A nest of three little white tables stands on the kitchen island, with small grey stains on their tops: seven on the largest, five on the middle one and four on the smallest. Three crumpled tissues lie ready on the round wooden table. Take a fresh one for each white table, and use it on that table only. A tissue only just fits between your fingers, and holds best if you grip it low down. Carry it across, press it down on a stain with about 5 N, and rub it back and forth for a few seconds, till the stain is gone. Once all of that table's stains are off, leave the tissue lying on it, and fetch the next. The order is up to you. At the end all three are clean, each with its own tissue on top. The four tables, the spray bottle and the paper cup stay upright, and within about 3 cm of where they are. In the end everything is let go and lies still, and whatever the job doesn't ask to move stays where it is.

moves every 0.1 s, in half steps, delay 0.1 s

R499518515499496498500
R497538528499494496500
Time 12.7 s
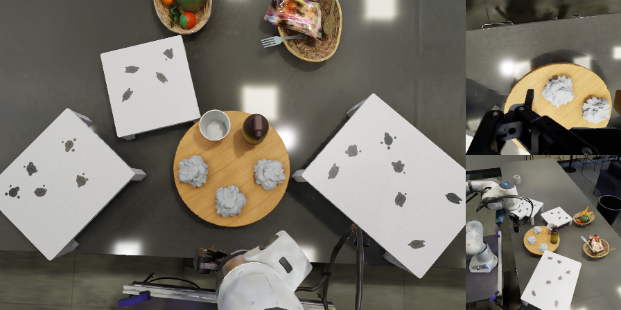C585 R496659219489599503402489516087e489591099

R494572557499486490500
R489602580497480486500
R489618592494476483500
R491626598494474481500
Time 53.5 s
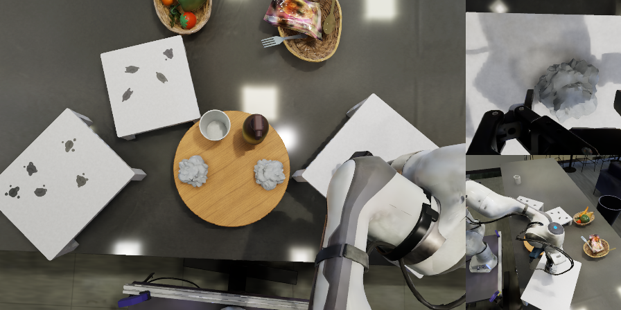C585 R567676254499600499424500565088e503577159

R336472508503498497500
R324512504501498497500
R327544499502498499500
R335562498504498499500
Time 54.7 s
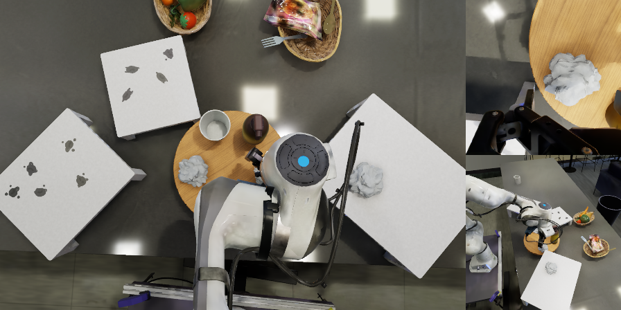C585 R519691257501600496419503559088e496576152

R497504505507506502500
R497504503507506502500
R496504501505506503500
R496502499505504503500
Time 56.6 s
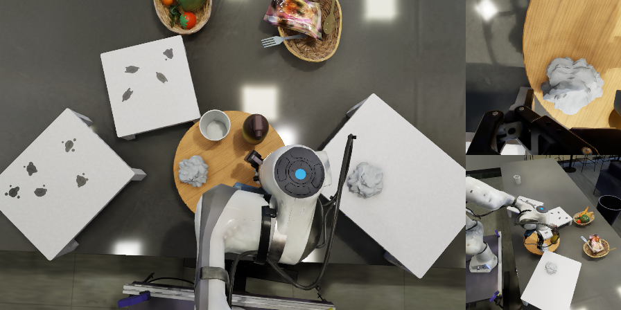C585 R518699257500600500421500562088e496576154

R495564510
R495558510
R493540511
R493524511
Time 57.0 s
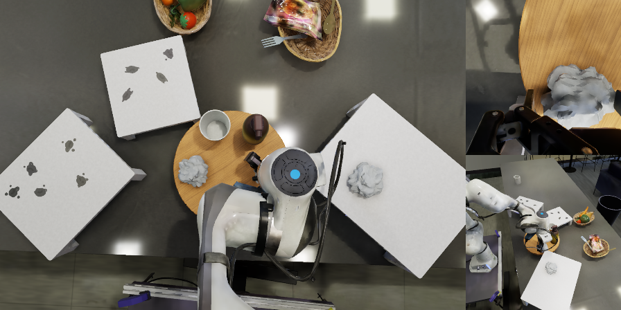C585 R518707257500600500422500562088e496577159

R493512511
R493506511
R493504511
R492504509
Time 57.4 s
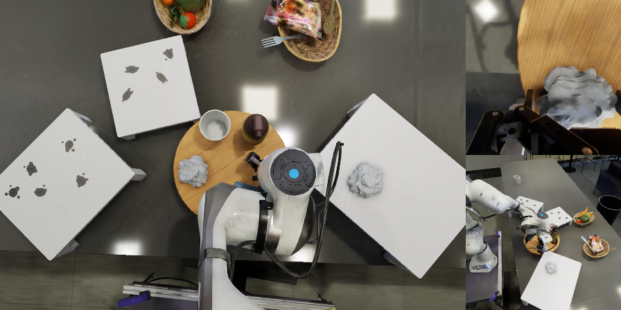C585 R518708257500600500422500562088e496577160

R494504508
R498504507
R500502506
R502500506
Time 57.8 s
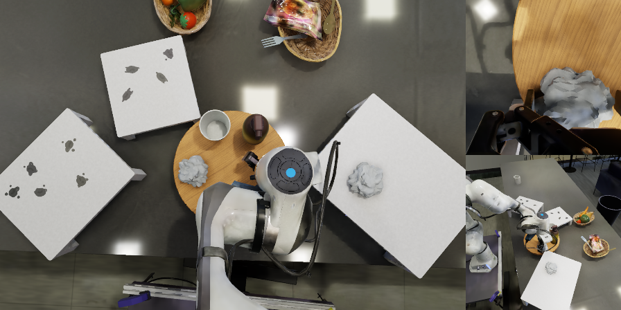C585 R517709257500600500421500561088e496577161

R501498504
hold
hold
hold
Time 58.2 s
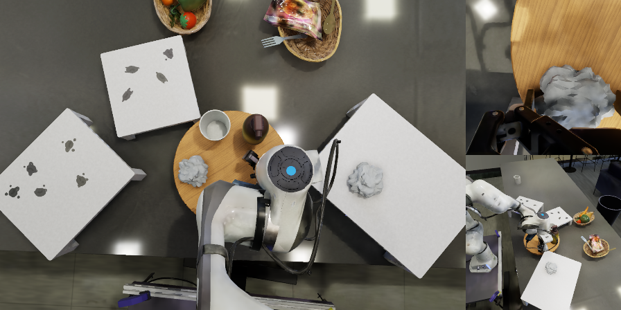C585 R517709258500600500421500561088e496577162

hold
hold
R499500498498500501460
R499500498498500501460
R499500498498500501460
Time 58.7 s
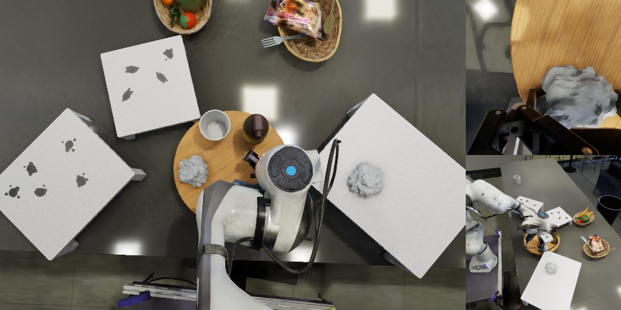C585 R517709258500600500421500561078e496577162

R501500496498500501460
R501500496498500501460
R501500496498500501460
R499472496
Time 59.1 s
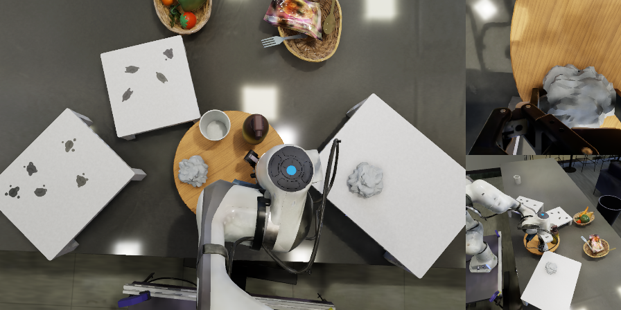C585 R517709258500600500421500561078e496577161

R499444498
R478394503500488500490
R458354506502476499490
R411346511504458499490
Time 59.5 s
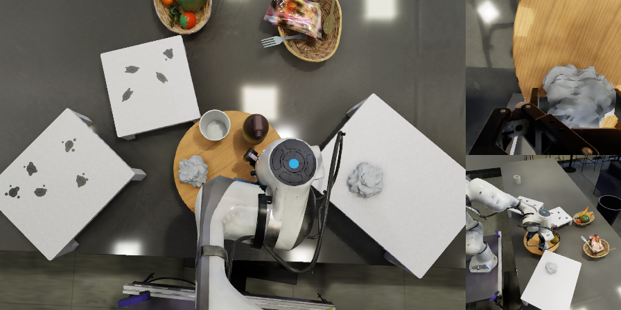C585 R515699259499600498418500558078e496577157

R375356512506446498490
R342396513506438498490
R326432516504436499490
R321468520501436497490
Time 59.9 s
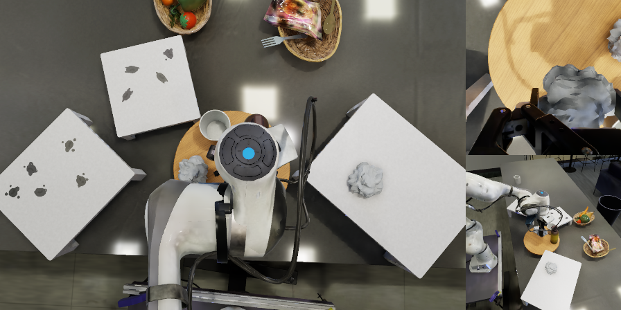C585 R492680262499600500405499530078e493576150

R322490523499436498490
R324508529499436498490
R324520535499434498490
R324528540499434498490
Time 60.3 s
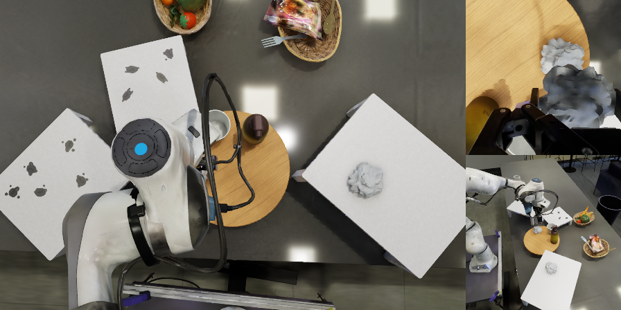C585 R463679264500600500400500496078e489576153

R322532547500436500490
R321536551502436499490
R320538556503436501490
R319542558504434501490
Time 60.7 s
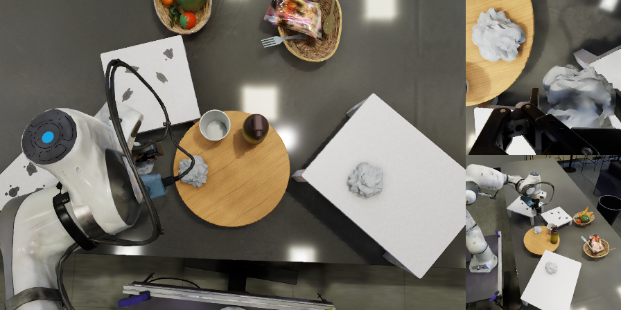C585 R434684266499600497408498462078e483579166

R320544562506434498490
R329548563508444497490
R334552564508452497490
R372554558506470498490
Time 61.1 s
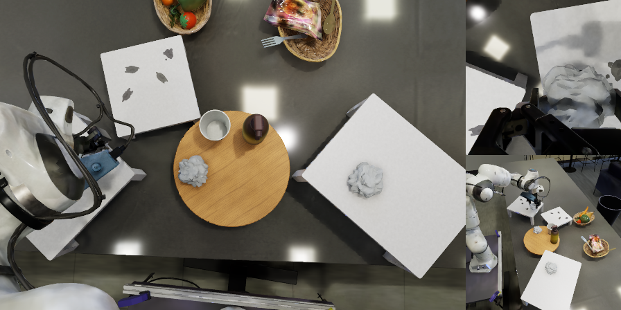C585 R406690270499600497424497436078e475585180

R406552552506484498490
R452548546507494496490
R482540540507498496490
R496522533509500497490
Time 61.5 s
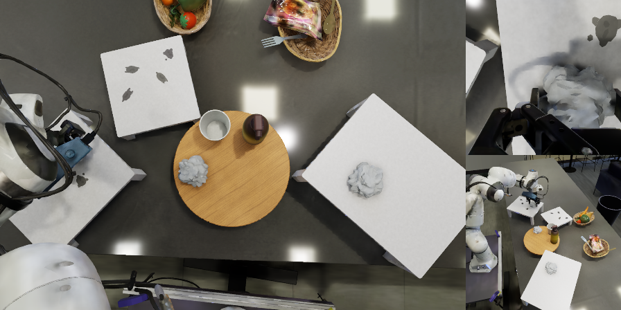C585 R394698273499600496429496430078e469591189

R502520525508502497490
R503520522508502497490
R503518522508502497490
R503518522508502497490
R503518522508502497490
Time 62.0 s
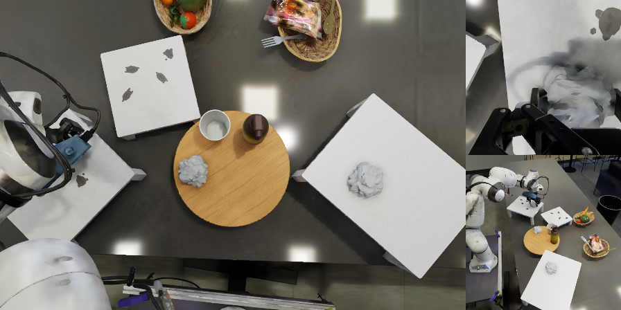C585 R394698274499600497429497430078e469592190

R503518520508502497490
R502518518508502497490
R502518518508502497490
R502518518506502498490
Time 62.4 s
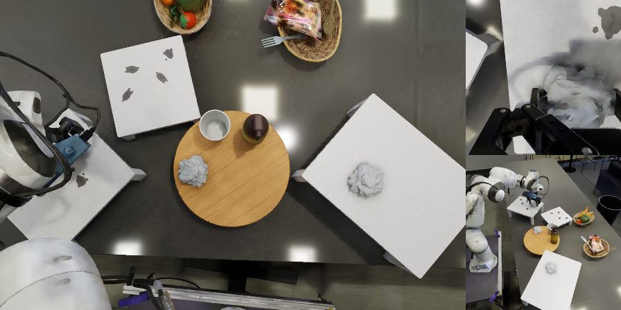C585 R394698274499600497429497429078e468592190

R501518516506502498490
R501518516506504498490
R501518516506504498490
R501518516506504498490
R501518516506502498490
R501518516506502498490
R503518516506502498490
R479516501506502498490
R454516484506502498490
R477516487506502498490
R503516491
R539516521
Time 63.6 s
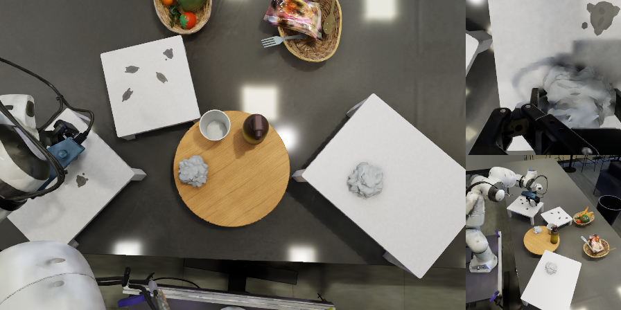C585 R391698273499600498430498429078e468592190

R561516545504504499490
R552516554
R534516556
R491516528
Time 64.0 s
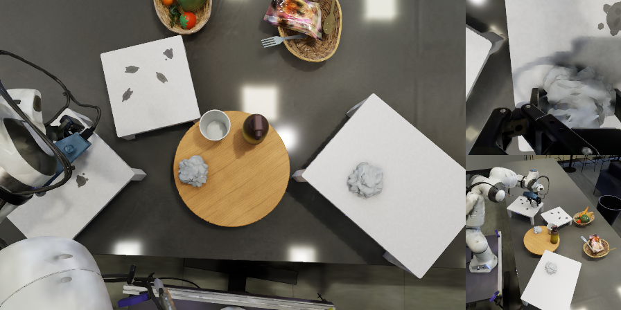C585 R396698277499600498428498430078e468593190

R455516498
R450514470
R454516450
R491516459
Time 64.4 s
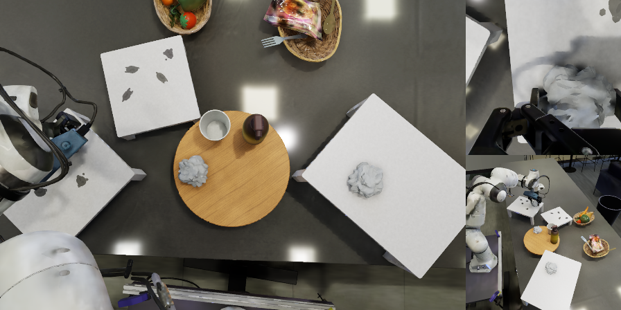C585 R390698276498600499429498429078e467594191

R529516473
R561516507
R582516530503504497490
R566516539
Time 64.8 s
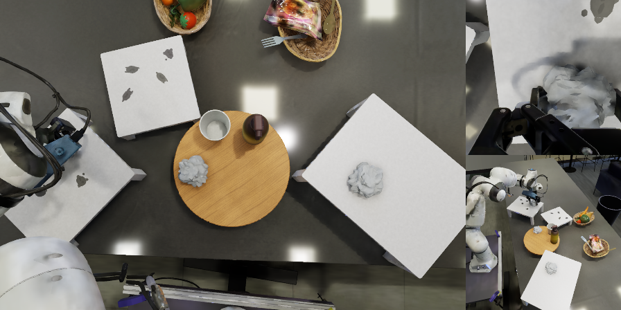C585 R391698276499600499429498430078e467594191

R544516542
R500516513
R461514490
R453514467
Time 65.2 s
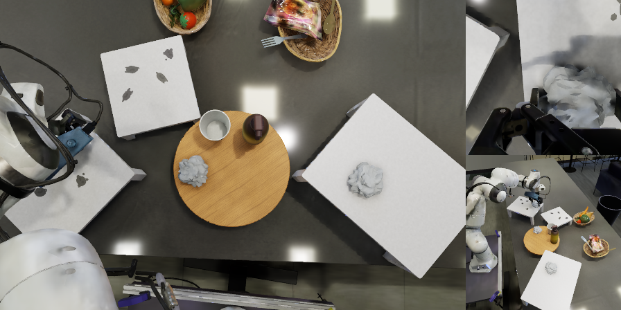C585 R394698279499600499428498430078e468594191

R453514448
R491516459
R530516475
R561514507
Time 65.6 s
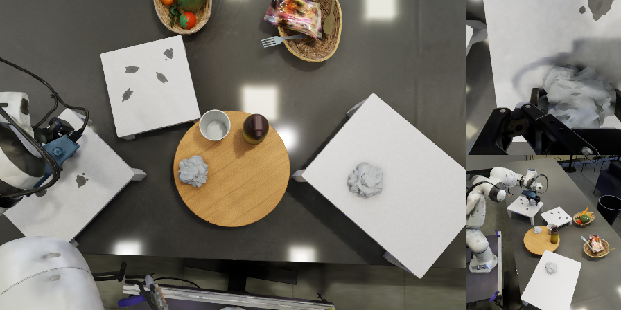C585 R389698274499600499430498429078e467594191

R582514530
R568514540
R544514542
R500514513
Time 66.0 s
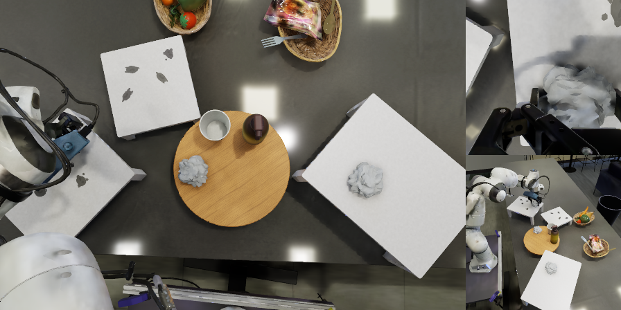C585 R395698279499600499428499430078e468593191

R461514490
R453514465
R453514448
R441512435
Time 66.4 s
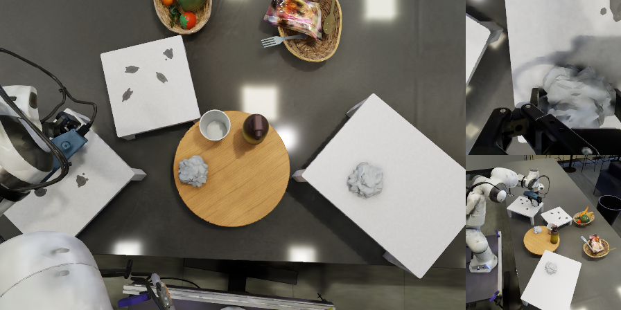C585 R390698276498600499429498429078e467594191

R428510429
R418510424
R414510425
R413512430501504496490
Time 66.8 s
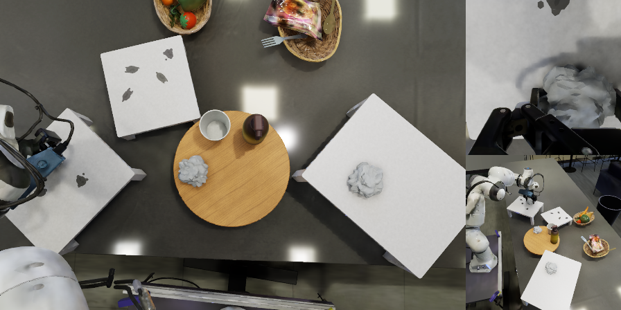C585 R378698266498600499429498429078e463594189

R411516435501504496490
R460516463501504496490
R507516489
R546516529501504496490
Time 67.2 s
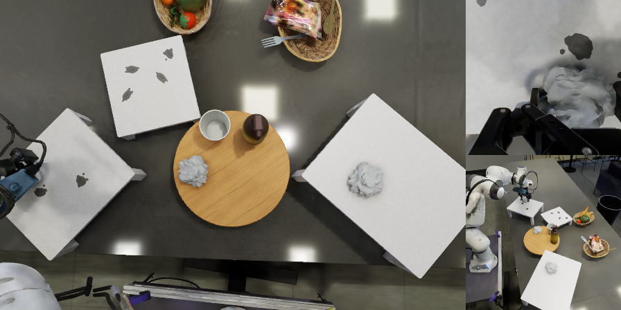C585 R368698258498600499430498429078e460595188

R563514555501504496490
R550514561
R528516558
R490516520
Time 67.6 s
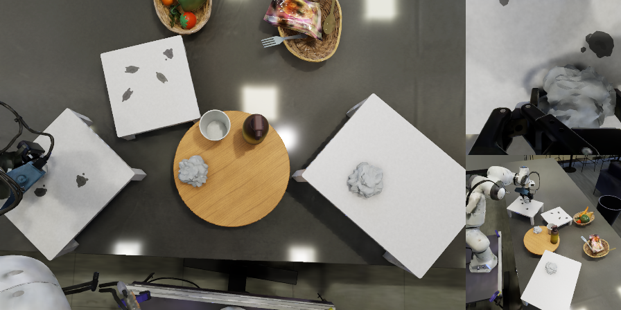C585 R373698264498600499428498431078e460596189

R458516489
R468514473
R484514465
R499516473
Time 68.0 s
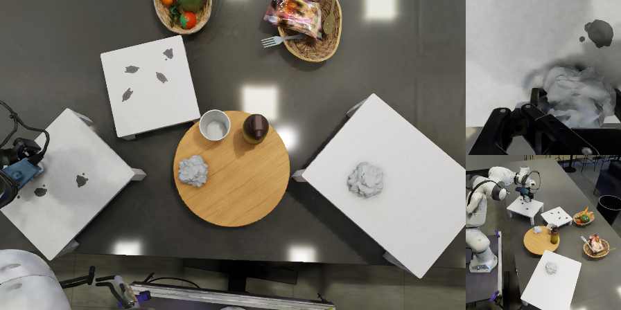C585 R368698263498600499429498429078e459597190

R507516483
R510514486
R511514488
R511514488
R511514488
R511514488
R511514488
R511514488
R511514488
R511514488
R511514488
R511514488
R522514482
R530514477
R547514501
R563514525
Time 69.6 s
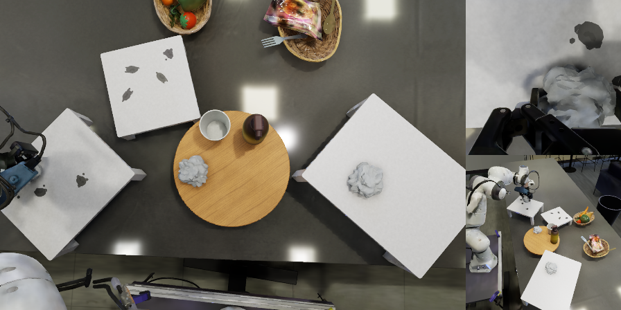C585 R368698262499600499429498429078e459597190

R552514535
R534516539
R499516511
R469514483
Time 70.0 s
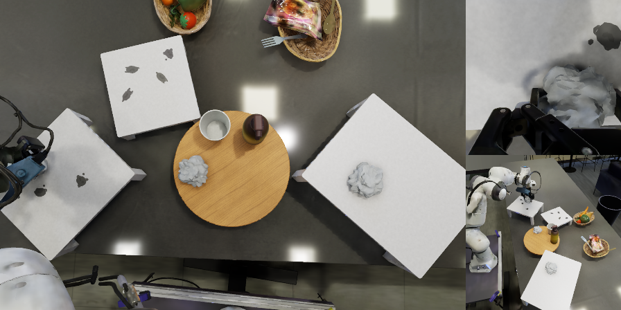C585 R372698265499600499428498430078e459597190

R463514460
R465514440
R500516456
R534516476
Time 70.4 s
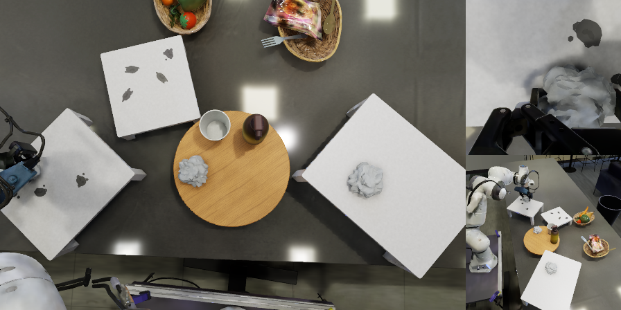C585 R366698260498600499429498429078e458597190

R561516513
R578514539
R562514547
R539516546
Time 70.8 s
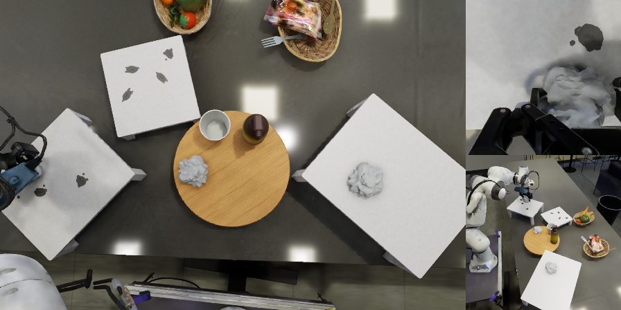C585 R371698264499600499428498430078e459597190

R499516511
R466514482
R461514458
R465514438
